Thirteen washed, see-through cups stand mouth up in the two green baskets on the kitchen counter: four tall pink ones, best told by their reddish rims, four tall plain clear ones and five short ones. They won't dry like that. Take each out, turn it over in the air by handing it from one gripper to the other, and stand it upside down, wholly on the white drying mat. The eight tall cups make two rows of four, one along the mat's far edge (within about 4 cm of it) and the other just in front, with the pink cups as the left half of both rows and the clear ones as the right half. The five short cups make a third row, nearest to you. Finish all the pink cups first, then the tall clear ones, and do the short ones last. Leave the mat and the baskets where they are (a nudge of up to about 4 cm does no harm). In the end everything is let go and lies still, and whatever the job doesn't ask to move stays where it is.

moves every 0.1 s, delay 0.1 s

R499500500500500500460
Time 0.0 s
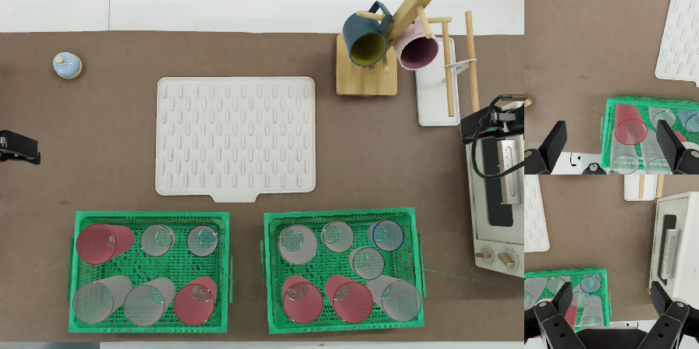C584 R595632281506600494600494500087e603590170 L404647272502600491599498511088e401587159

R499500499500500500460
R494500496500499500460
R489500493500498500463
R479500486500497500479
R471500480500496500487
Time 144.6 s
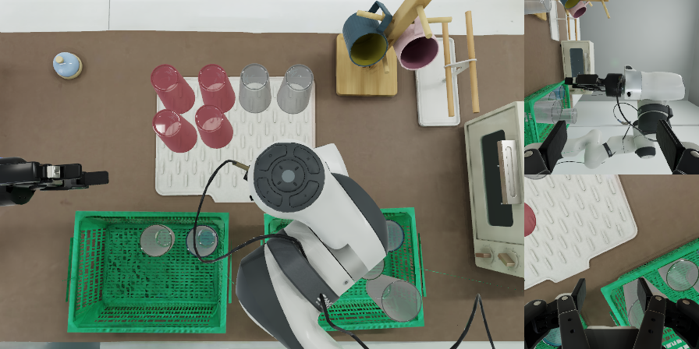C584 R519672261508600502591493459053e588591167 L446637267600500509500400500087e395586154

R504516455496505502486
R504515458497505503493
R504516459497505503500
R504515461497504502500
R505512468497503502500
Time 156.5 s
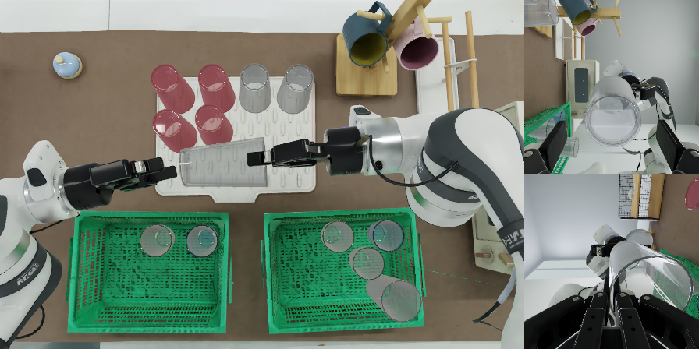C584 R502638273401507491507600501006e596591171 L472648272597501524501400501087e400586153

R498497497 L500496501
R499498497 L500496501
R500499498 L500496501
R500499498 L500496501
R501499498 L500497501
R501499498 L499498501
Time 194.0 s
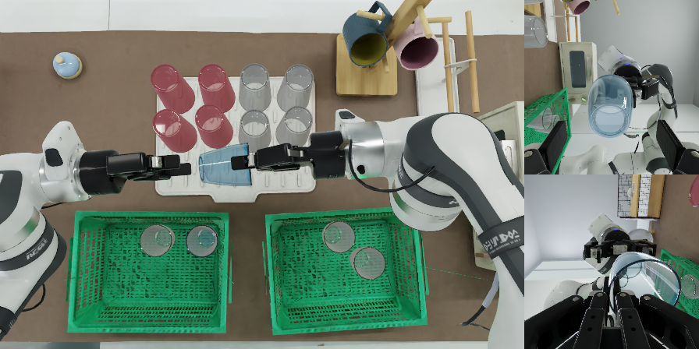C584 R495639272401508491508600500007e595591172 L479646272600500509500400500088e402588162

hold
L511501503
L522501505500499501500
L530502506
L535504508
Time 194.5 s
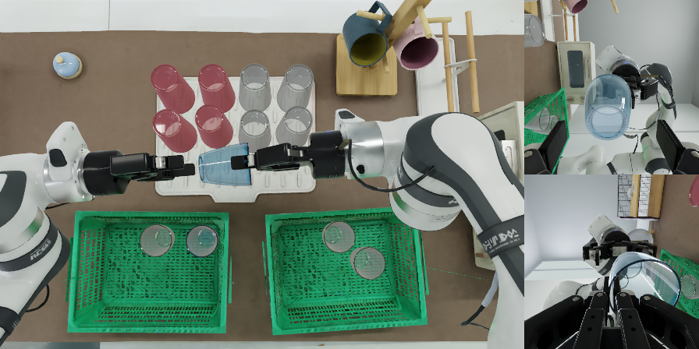C584 R495639272401508491508600500007e595591172 L481646272600499509499400500088e403588162

L530504509
L523503510
L513503512500499502460
L506504512500499502460
L503504512500499502460
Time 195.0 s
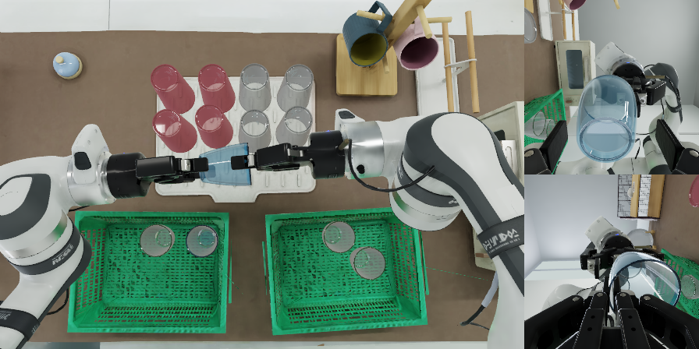C584 R495639272401508491508600500007e595591172 L490646271600500509500400500078e405588161

L502504512499500501460
R499503499 L502502510500500501460
R499503499 L502502509500500501460
R499503499 L501502509500500501460
R499502499 L500502509
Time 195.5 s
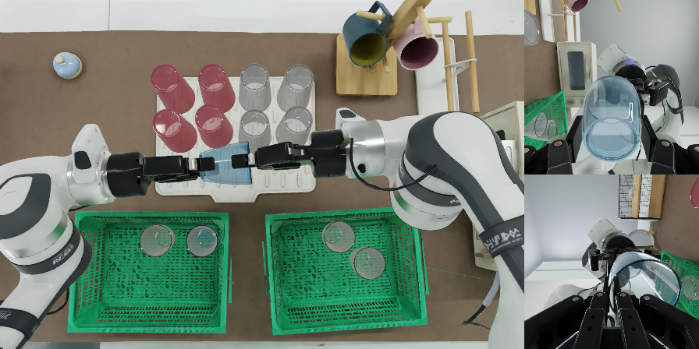C584 R496639272401507491507600501007e595591172 L489646272599501510501400500058e405588162

R499502499500499500525 L500502509
R500502499500499500525 L499502509
R504502499500499500525 L496502509
R509501500500500499512 L493502508
R524499502 L493502508
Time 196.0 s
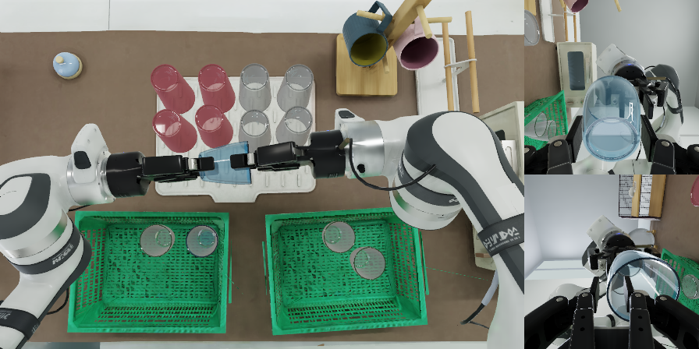C584 R495639272401507490507600500031e595591172 L489646272599501510501400500058e405588162

R537498503 L493502507
R548498501 L495502505499501506490
R554499498501499496500 L496503504499502511490
R554502491501499490500 L493505503498502519490
R553503484501499484500 L490504503497501526490
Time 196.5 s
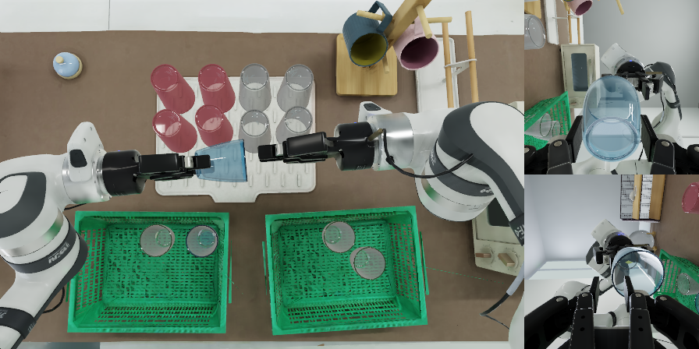C584 R508638275401506491506600500031e598591172 L487648273599505510505400500058e404588161

R549505474501500478500 L485504503497500529490
R547506466501500474500 L483504501497500530490
R535505469500501480500 L487503501498499522490
R534510468501503479500 L486508502498499521490
R536519466501503477500 L484516503497499523490
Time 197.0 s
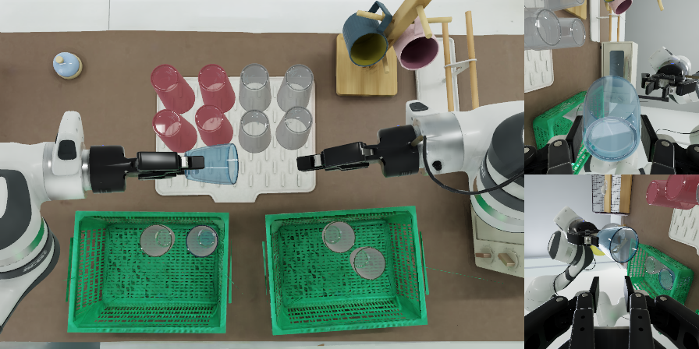C584 R523639271405528489528596504031e602588164 L482650272594534509534406503058e404586156

R533520469500503479500 L486516504497499521490
R535522467500503479500 L485516505498499521490
R537525466501504478500 L484518505498498522490
R535525468501504479500 L484518504499498521490
R535527467502504479500 L484520504499498521490
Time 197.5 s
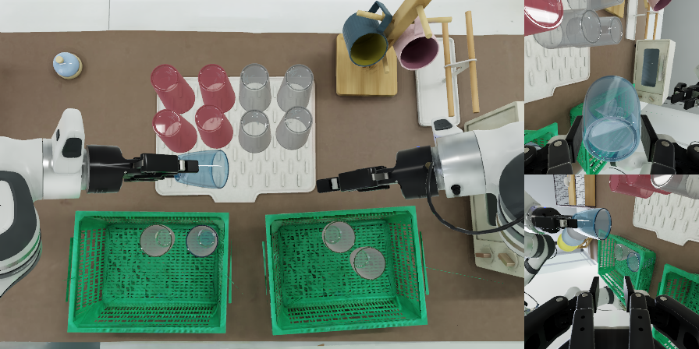C584 R533646262414550489550586506031e604585154 L476658271583555506555417505058e404586154

R536530466502504478500 L482522504499498522490
R535530467502504479500 L483522505499498521490
R535532467502504478500 L483524506499498521490
R536534467503503478500 L482526506499498522490
R536535468503503478500 L482528507500498522490
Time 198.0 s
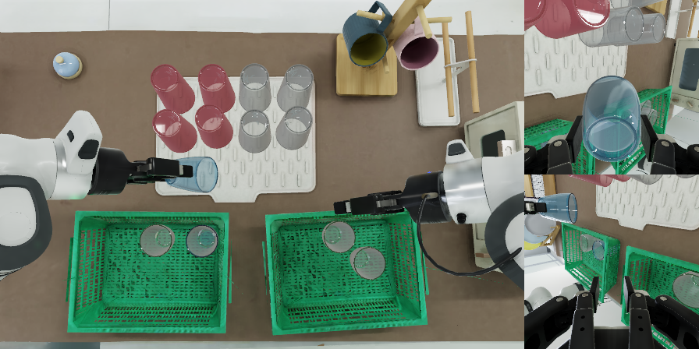C584 R543656253428569490568573508031e605584144 L470667270568574504573432507058e405586154

R537536468503503478500 L483531508500498521490
R538536468504504477500 L483534509500498521490
R539536468504504477500 L483536509499498521490
R539535468504504477500 L484537510499498522490
R540535467505504478500 L485536510500498522490
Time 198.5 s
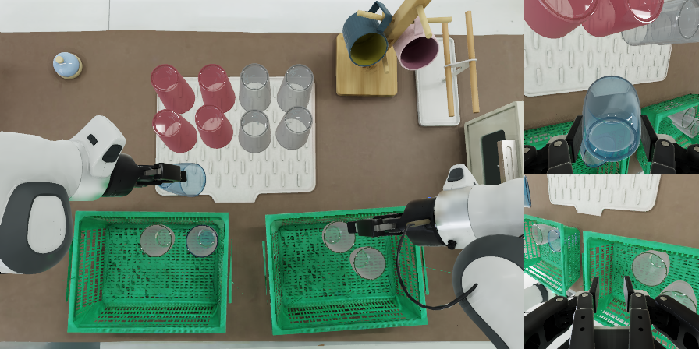C584 R553669245447584491584554509031e606584136 L463678269548588502588452508058e406586155

R540534469505503478500 L486534511500498521490
R541534469505503478500 L488533511500498522490
R542534469505503478500 L488532512501498522490
R538529473506503480500 L491527513501499520490
R539529473506503481500 L494527515501499520490
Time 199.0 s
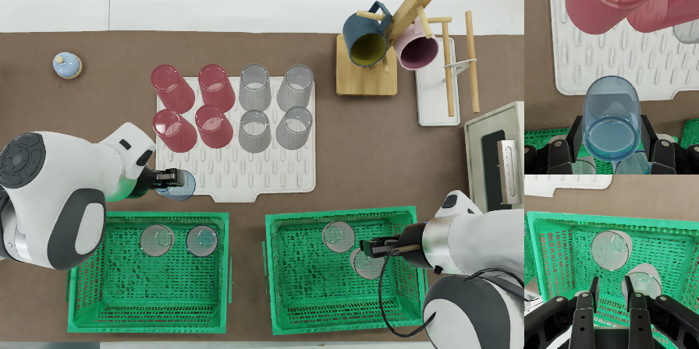C584 R563681235467594492594534510031e605585127 L458691267523597499597477509058e407587160

R538527475506503482500 L495525516501499519490
R534522479506503485500 L498520517501499516490
R532520482506503486500 L499518518501499512490
R530517484506503487500 L497515519501498509490
R527515487505503488500 L496512518501498507490
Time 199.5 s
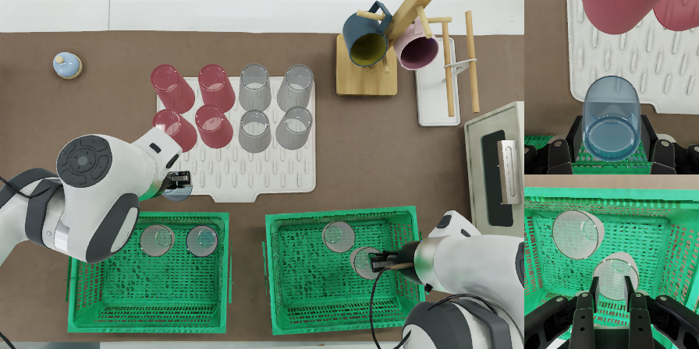C584 R571690228481598494597519511031e603586121 L456700268505600498600495508058e410589165

R525513489505503490500 L495510520502498505490
R522510492505503491500 L495508521502499504490
R521509493505503492500 L494507523502499504490
R520507494505503492500 L494505523503499503490
R519505495505502493500 L494504524503499503490
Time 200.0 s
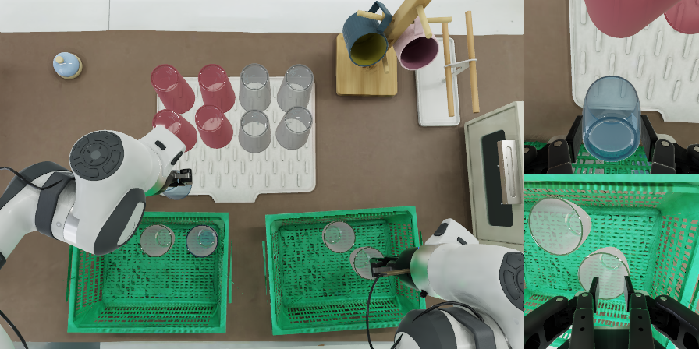C584 R573694225486599494598514511031e603587119 L455703269502600497600498508058e411591169

R518504496505502493500 L493504525503499503490
R518504497505502493500 L493504525503499503490
R517503497505502494500 L494503524503499503490
R517503498505503494500 L495503522503499503490
R517502498505503494500 L496502521503500503490
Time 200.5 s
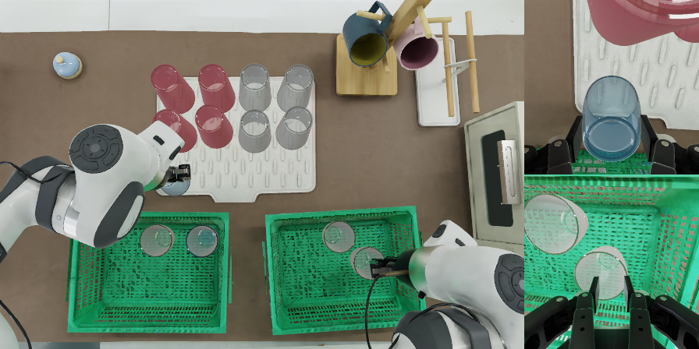C584 R574695225488599494599513511031e602587119 L454705271502600497600498509058e411592171

R517501498505502494500 L496501519503500503490
R516501498505502494500 L496500518503500503490
R516501498505502494500 L496500518503500503490
R516501498505502494500 L496500517503500503490
R516501497505502494500 L496501517503499503490
R516501497505502494500 L496501517503499503490
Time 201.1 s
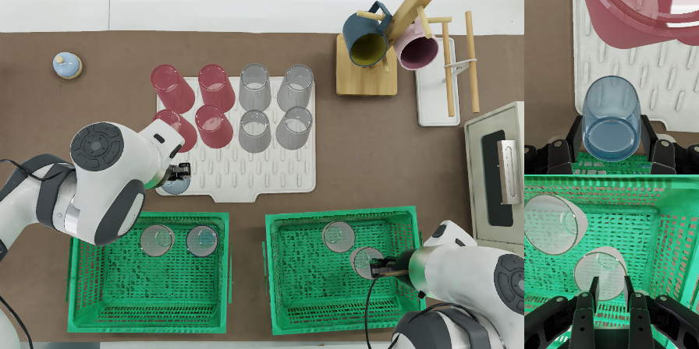C584 R574695225488599494599512511031e602587119 L454705272502600497600498509058e411592171

R514500497504502495500 L496501517503499503490
R512499498504502496500 L496501517503499503490
R511499498503502496500 L496501517503499503490
R510500499503502497500 L497501515502499502490
R510500498503501497500 L499501510
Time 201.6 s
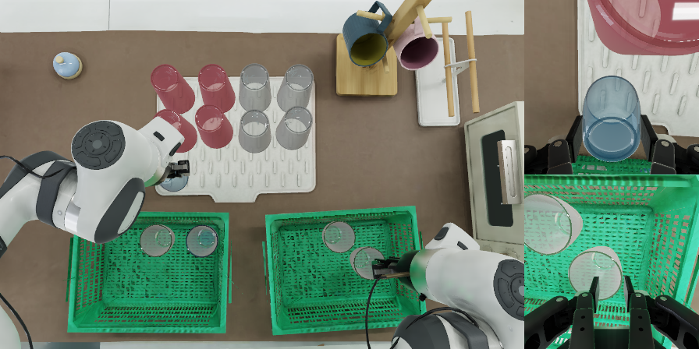C584 R576696225490599496599511510031e602587117 L453705274500600499600500509058e411592172

R510500498503501497500 L501501505
R510500498503501497500 L502500502
R510500499503501497500
R510500499503501497500
R508500498503501497500
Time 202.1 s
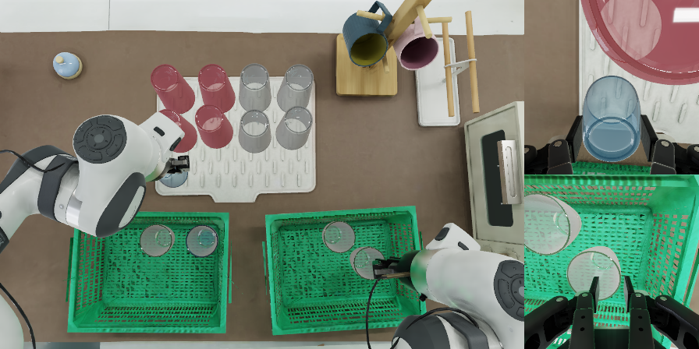C584 R576696225490599496599510510031e602588117 L453705276500600499600500509058e411593174

R507500499503501497500
R507500499502501497500
R507500499502501497500
R506500499502501498500
R506500499502501498500
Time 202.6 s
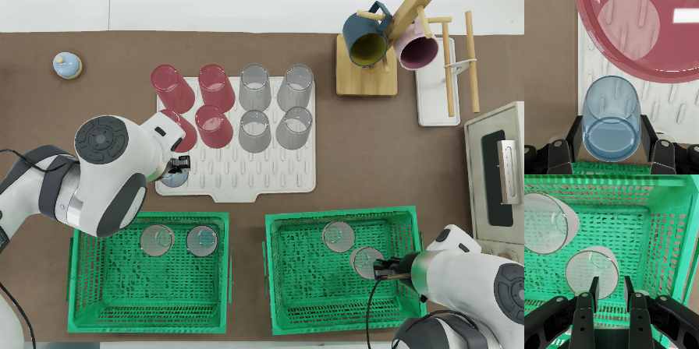C584 R577696224491600497599509510031e602588116 L453705276499600499600501510058e411593174

R506499499502501498500
R506499499502501498500
R506499499502501498500
R506500499502501498500
R506500499
R505500499
R504500499
R504500500
R503500500
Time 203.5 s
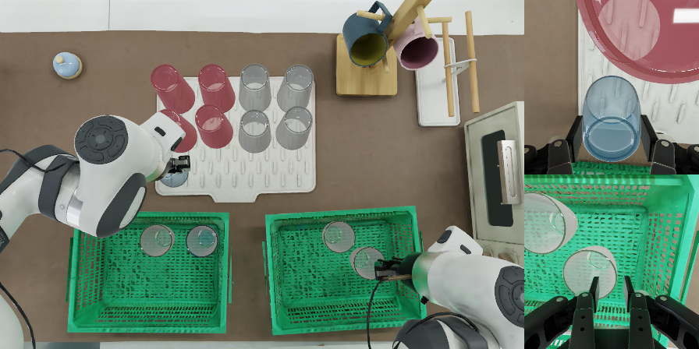C584 R577696224492600498599509510031e602588115 L453705276499600499600501510058e411593174

R503500500
R502499500
hold
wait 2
R500510500 L499500498
R499521500 L498501497
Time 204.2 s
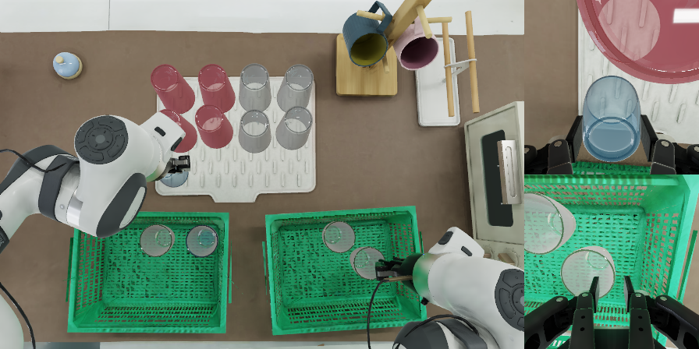C584 R578696224492600499599508509031e602588115 L453705276499600499600501510058e411593174

R499529500 L498503497
R497534500 L498504497
R495530501 L498506497
R494525502 L498508497
R493516503497500502468 L498509497
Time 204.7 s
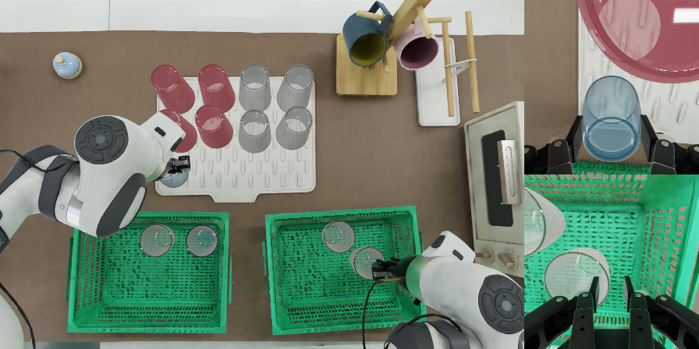C584 R579704223494600501599506510031e601588116 L453705276499600499600501510058e411593174

R492509504497501502468 L499509498
R492505504498501502471 L499507499501500500514
R492503504498500502488 L499505499501500500512
R493503503497500502493 L499503499501500500512
R493502503497500502493 L499502499500500499507
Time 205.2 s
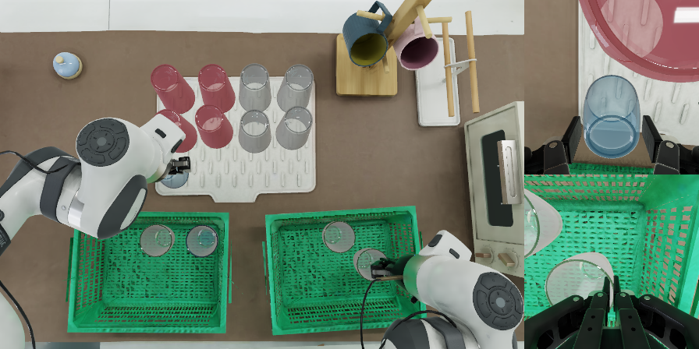C584 R579705223494600501599505509006e601587118 L453706276499600500600501509067e411593174

R493495503497500502494 L499498498
R493488503497500502494 L499494498
R493466503497500502494 L500482498
R493446503497500502494 L500471498
R494428503498500504494 L500461496500500498500
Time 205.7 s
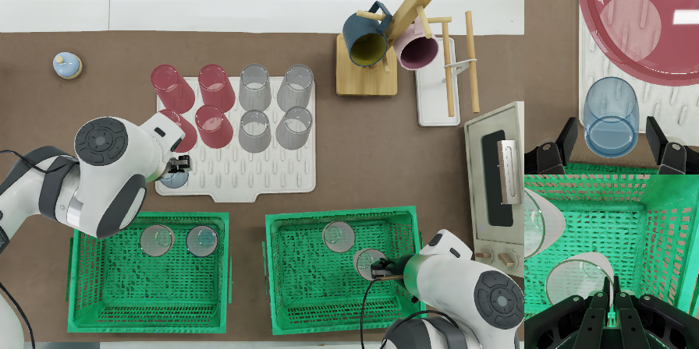C584 R578702224494600500599506509006e601588116 L453705277499600500600501510070e411593173

R495419503499500505494 L500455493499500496500
R490418506499500511494 L502454491499500489500
R484420509498500517494 L506455490499501482500
R470426516496499524494 L509456490500502476517
R456431522495498530494 L510457489500502473517
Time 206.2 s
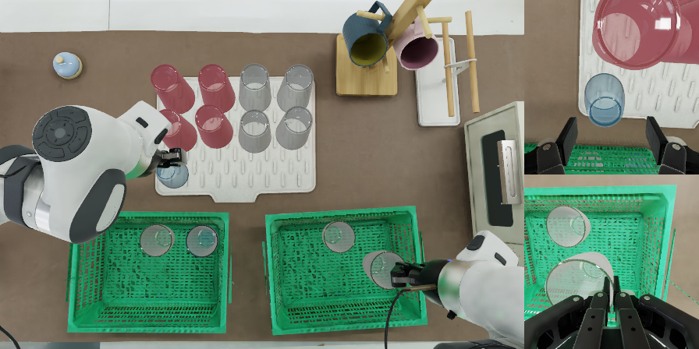C584 R576675225486599501599514507006e603591108 L454689278509600503599490511071e409590167

R444440529495496532494 L513459487501502472516
R438448536494496532494 L515459485501502471500
R439463538494495530494 L515463485501502473500
R443474538493495527494 L514465485502502475500
R450482535494495524494 L512470487502502478500
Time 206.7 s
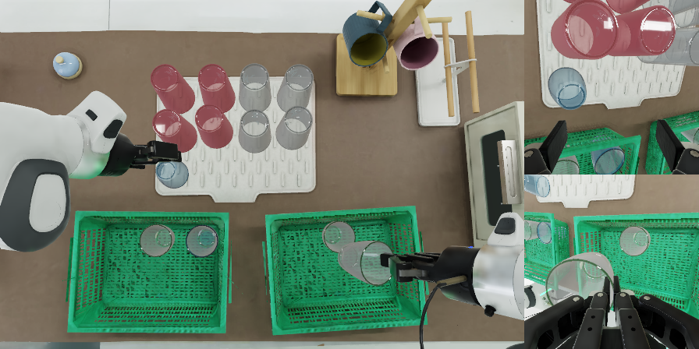C584 R559654233453588500588547506006e607589114 L460674278542591504590458510087e406588160

R451487535495495524494 L512470488502502479500
R451489535496496525494 L513469488502502478500
R454491534497496523494 L512471489502501479500
R454493535498497523494 L511471489502501478500
R452494537498497523494 L512470489503501478500
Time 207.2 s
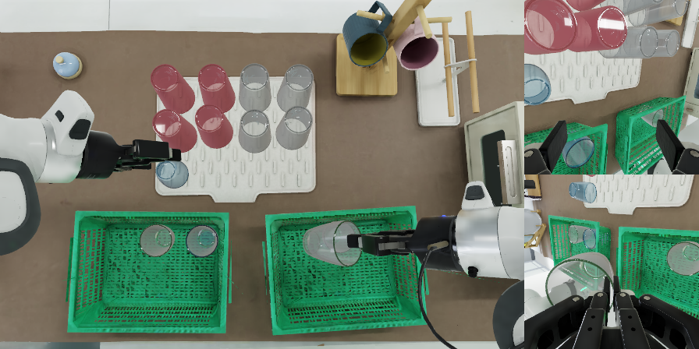C584 R544651241432573494573568505006e607585128 L465664277563578506577437509087e404586157

R455494536499498522494 L511471490503501479500
R454496538499498523494 L511471490503501478500
R453496539499498523494 L512471490504501477500
R456496538499498522494 L510473491504501478500
R454497539499498522494 L510475491504500478500
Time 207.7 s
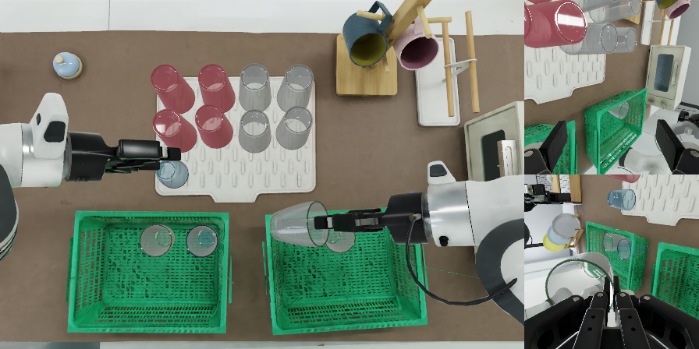C584 R529650249416554492553584503006e606584140 L469655275580560506559420508087e403586155

R453497540499499523494 L511474492504500477500
R456497537499498522494 L510475492504500479500
R455497537499498523494 L509476493505500478500
R454496537499498524494 L510476494505499476500
R460496535500498522494 L508479495505499478500
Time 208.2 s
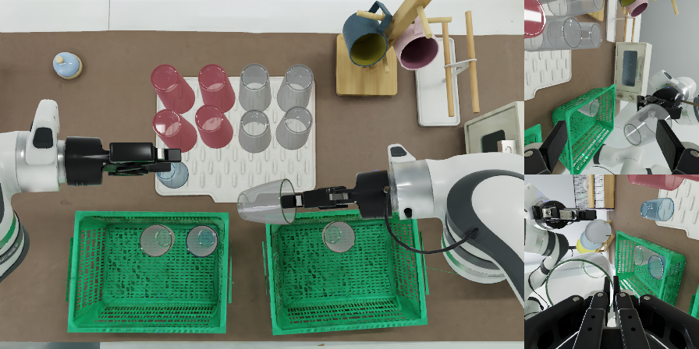C584 R515650257406532492532595501006e602585154 L474648274592539507539408506087e403586155

R462498533500498521494 L506483496504499480500
R465497531500499519494 L505484498504499481500
R468497529500499518494 L504485500504499482500
R474497525501499515494 L503488502504498485500
R477497523501499513494 L502490504504498487500
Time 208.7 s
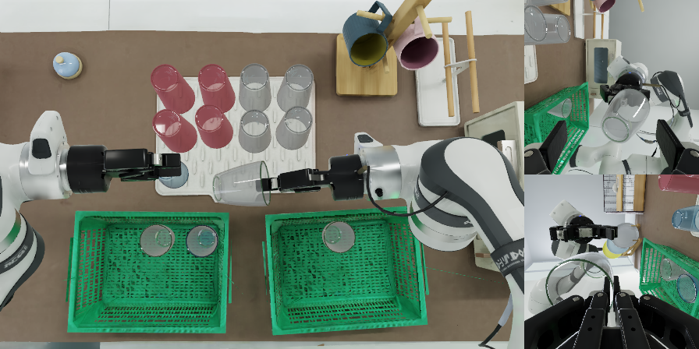C584 R504649264401512491512599499006e598589166 L477644272598520507520402504087e402586156

R479497522501500512494 L501490504504498488500
R480497521501500512494 L501490504504498488500
R481498519501500511494 L500490504504498489500
R484499518501500510494 L499491505504498490500
R484499518502500510494 L499491505504498490500
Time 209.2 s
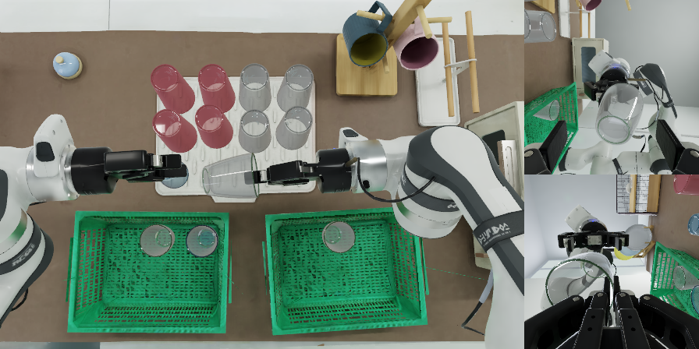C584 R500649267401503490503600498006e596591172 L479643271599511507511401504087e402586157

R484499519502500510494 L499491505504498490500
R485499518502500509494 L499492505504498490500
R487500517501500508494 L498493505503497492500
R489500516501501508494 L497493505503497493500
R490500514502501507494 L497493505503497494500
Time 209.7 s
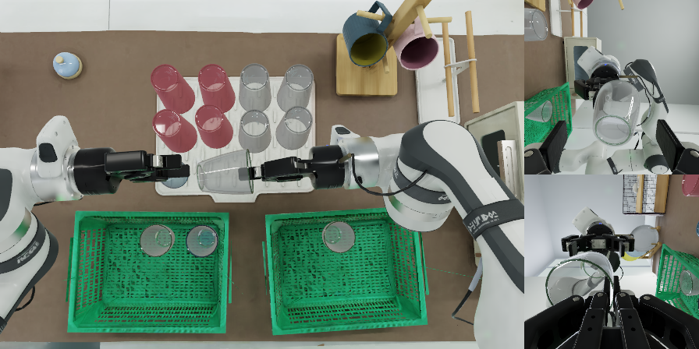C584 R498649268401498490498600498006e595593175 L480642271600506507506400503087e402587159

R491500513502501506494 L497492505504497494500
R492499513502500506494 L497492505504498494500
R492499513502500506494 L497493505504498494500
R492499513502501506494 L497493505504497494500
R492500514501501505494 L497493506503497494500
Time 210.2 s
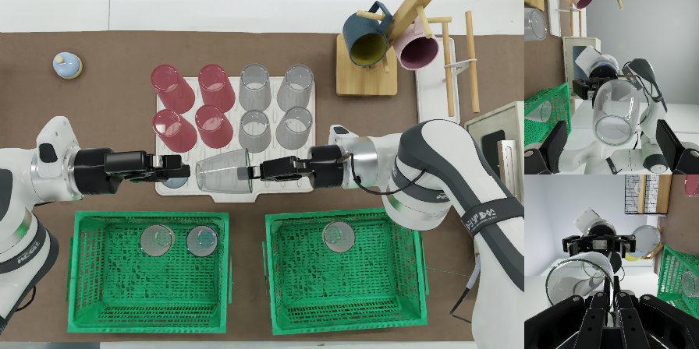C584 R497648268401497490497600498006e594593175 L480642271600505507505400503087e402587159

R492500514501501505494 L497493506503497494500
R492501513501501505494 L497493505503497495500
R492501513501501505494 L497493505503497495500
R492501513501501505494 L497493505503497495500
R492501513501501505494 L497493505503497495500
R492501513501501505494 L497493505503497495500
R493502512501500504494 L497495504503498496500
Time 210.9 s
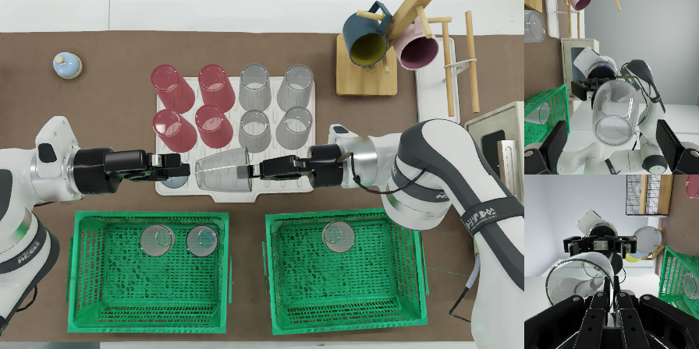C584 R497648269401496491496600498006e594593176 L479641272600504508504400503087e402587159

R495502509501500503494 L498497502502499497500
R497501506
R499499503
R500497501
R500497500
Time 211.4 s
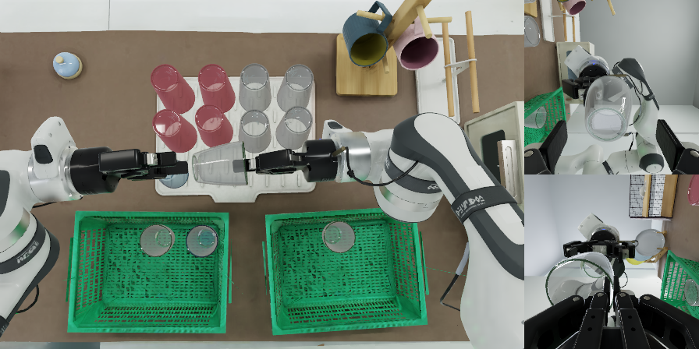C584 R495649272401493491493600498006e593595179 L478640272600501509501400501087e402587159

R501497500
hold
hold
hold
hold
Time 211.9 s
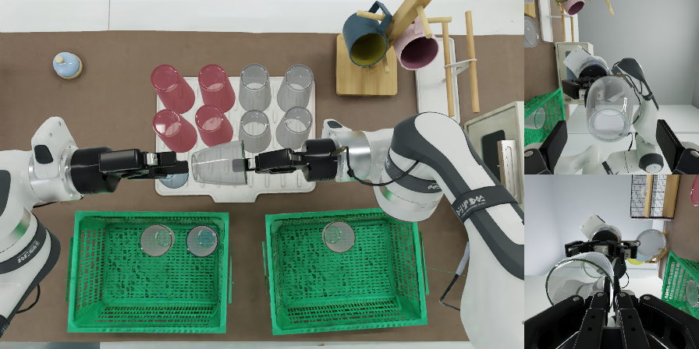C584 R495649272401493491493600499006e593595179 L479640272600500509500400501087e402587159

hold
hold
hold
hold
hold
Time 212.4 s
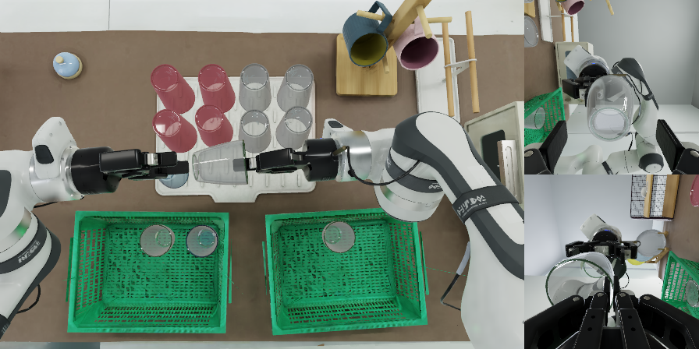C584 R495649272401493491493600499006e593595179 L479640272600500509500400501087e402587159

L510500501
L519501502500498501500
L526502503
L530503504500498502500
L525503505
L519503506
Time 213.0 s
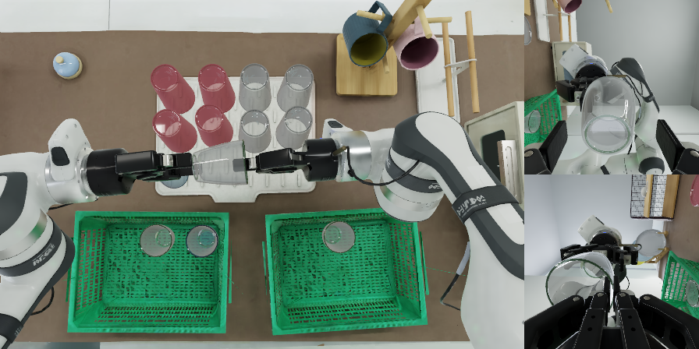C584 R495649272401493491493600499006e593595179 L486640272600500510499400501087e403587159

L510502507500498502460
L504502508500498502460
L501501507501498502460
L501501506501499502460
R500501498 L500501505501499502460
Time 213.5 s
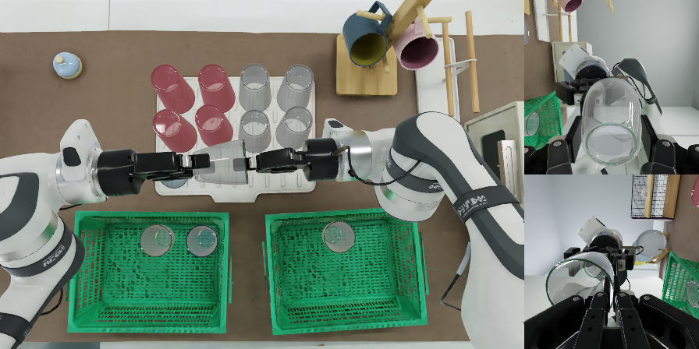C584 R495648272401492491492600499006e593595179 L488641272599500510500400501059e404587159

R500502498 L499501505501499502460
R500502498 L499501505501499502460
R500502498 L498501505
R500502498500499500525 L497501505
R501502498500499500525 L497501505
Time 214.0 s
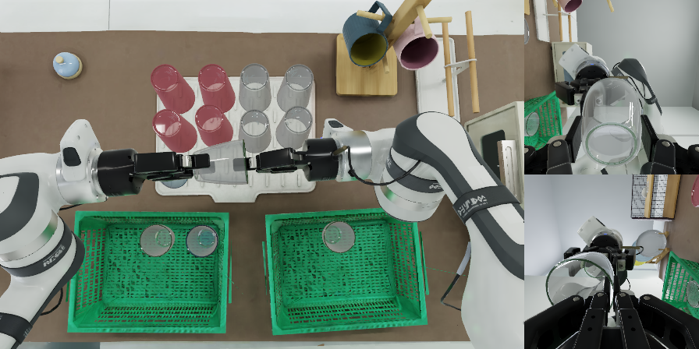C584 R495648272401492491492600499006e593595179 L488641272599500510500400501059e404587159

R505502499500499500525 L494501505
R510503500500500499513 L491501504
R524504501 L491501503
R536506501 L492501502
R546507500 L494501501499499505490
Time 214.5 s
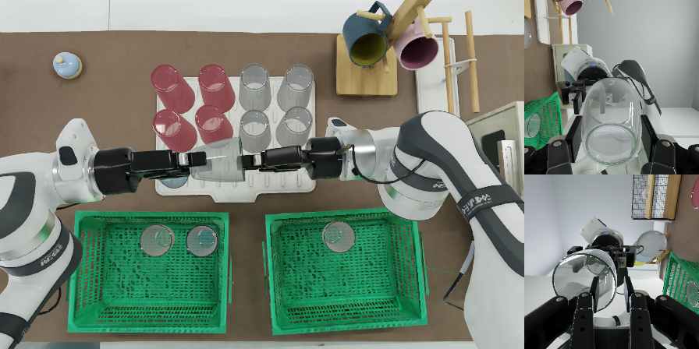C584 R498648273401492491492600499031e594595179 L487641273599500511500400500059e404587159

R552509497500498496500 L495502500498499508490
R550509493501498490500 L496504500495497516490
R546509490501498485500 L496504500492495523490
R539507484501498479500 L496502499490494527490
R535505480500499474500 L496501498490493528490
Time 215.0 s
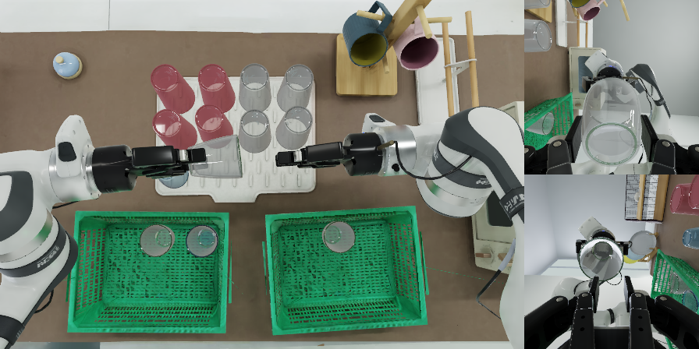C584 R515650274400498491498600501031e598593177 L486644275598513514512401506059e404587158

R532505477500500471500 L495506498491492529490
R530505474501501469500 L493512500491492529490
R530507472501501469500 L493518502491491528490
R531509472501502469500 L492522504491491528490
R530513473501502469500 L492528505491491528490
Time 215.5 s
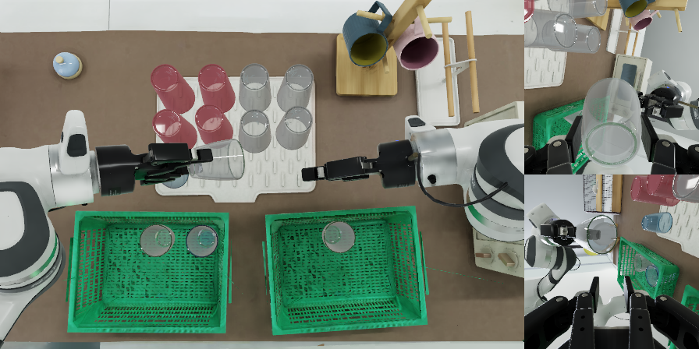C584 R527649267406532490532595505031e602588163 L485650274587547516544413520059e405585151

R530516474501502469500 L492531506492491528490
R530522474501502469500 L493535508492491527490
R530525475502502469500 L494539511493491527490
R530531476502503469500 L495543513493491526490
R531534477503503469500 L496545515493491526490
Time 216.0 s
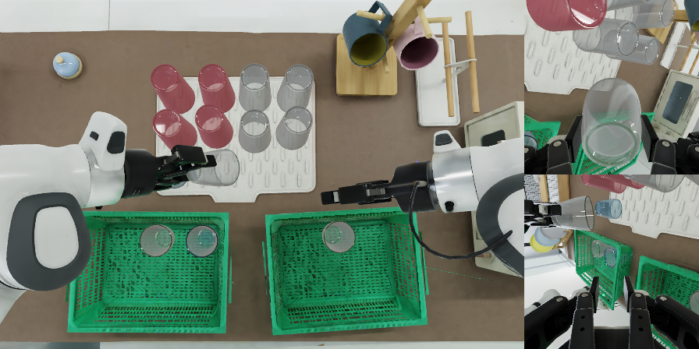C584 R537654258424564491563577507031e605585149 L482664273563576514569436535059e407586153

R524527484502503477500 L499530515496493518490
R524529484502503478500 L499529516496493518490
R528534485503503477500 L497530516496493519490
R526530488502503480500 L497523515497493517490
R526532487503502479500 L500525513497493517490
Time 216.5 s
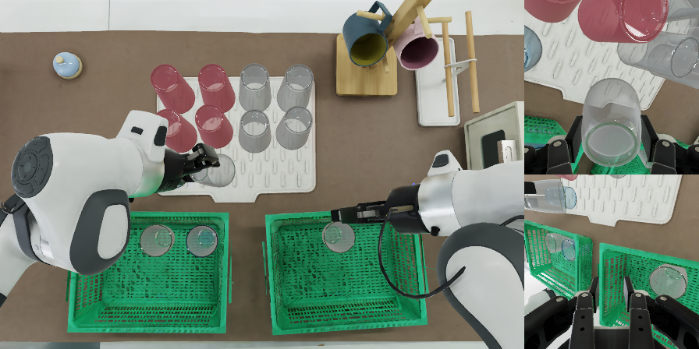C584 R544665250444583492582556509031e605584141 L480680274540591510580460545059e410588161

R529534486503502477500 L498527512496493519490
R527530489503503479500 L498522511496494517490
R526532488504503479500 L499522511495494517490
R528535487504503479500 L497524513495494519490
R525528491504502482500 L496518513497494516490
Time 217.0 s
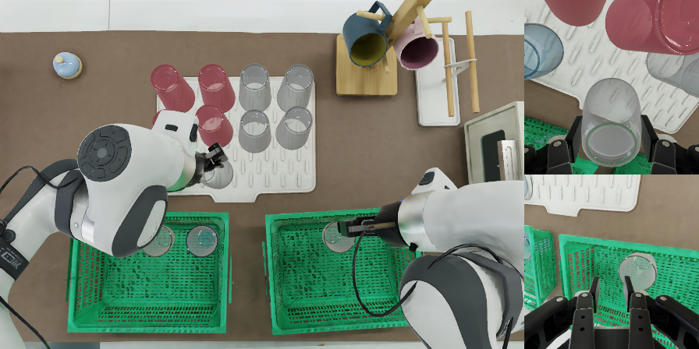C584 R551676245464593493593536510031e604584138 L479691274520598504583481552059e413592170

R525529491504502483500 L498518514498494515490
R524528493504502483500 L497517514499495513490
R522523495504502486500 L496511513500496511490
R519521496504502487500 L494509513501496508490
R518519498504502489500 L492507512502497506490
